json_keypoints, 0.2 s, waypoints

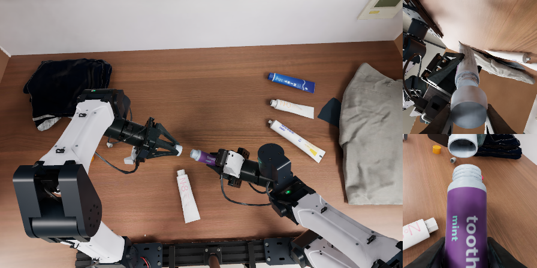R 247 -8 139, 40 84 -37, 92 -34 21, 30. L 274 97 182, -22 -86 -46, 92 -3 -39, 28. Camera 72 27 796, 36 -1 -93, -4 -100 -1
{"right": {"points": [199.0, -108.6, 183.9, 224.0, 0.5, 133.7, 269.8, -16.7, 144.2]}, "left": {"points": [301.0, 200.1, 237.0, 296.2, 96.3, 172.5, 252.3, 97.8, 190.9]}}

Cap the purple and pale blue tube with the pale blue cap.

{"right": {"points": [199.7, -108.5, 184.9, 232.6, -2.8, 135.8, 261.2, -13.4, 142.1]}, "left": {"points": [299.1, 193.5, 235.3, 288.1, 87.8, 176.8, 255.8, 88.1, 193.5]}}
